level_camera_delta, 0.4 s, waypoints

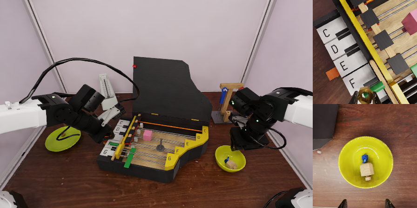R 294 495 369, -2 98 17, 100 1 7, 45. L -179 485 423, 35 86 37, 72 0 -70, 19. Camera 630, 0 62 78, 100 1 0

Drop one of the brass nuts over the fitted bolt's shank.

R500500500500500500501 L659439472500523500481
